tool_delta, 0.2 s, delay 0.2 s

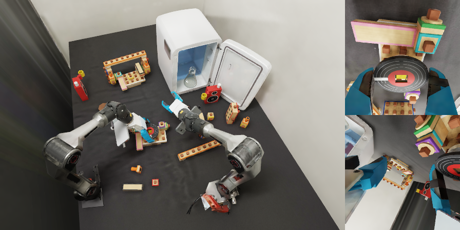R -6 894 632, -31 60 74, -66 43 -62, 55. L -105 958 467, 32 94 9, -26 -1 97, 94. Camera 1030, 1 86 51, 100 -1 0

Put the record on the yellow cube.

R500500500500500500501 L497498499500499500460
